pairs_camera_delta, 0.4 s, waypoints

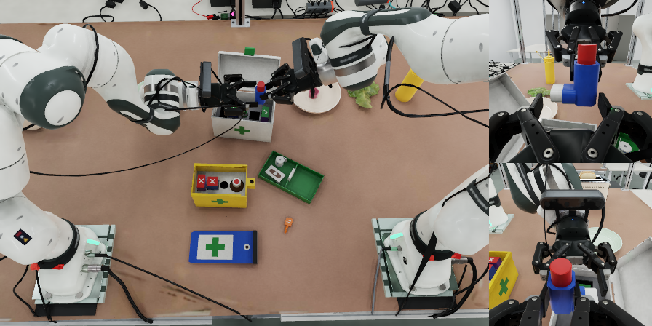R 59 -213 1020, -85 23 47, 0 -90 44, 31. L 37 -216 1059, 100 -3 2, 4 89 -45, 78. Camera 1070, 0 -44 -90

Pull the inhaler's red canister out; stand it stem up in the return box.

R: position x=+1 y=+2 z=-3 rotation rx=-0.4 ry=-0.3 rz=-0.1 grip=-31 | L: position x=-10 y=-3 z=-44 rotation rx=+0.5 ry=+1.2 rz=+0.9 grip=-25
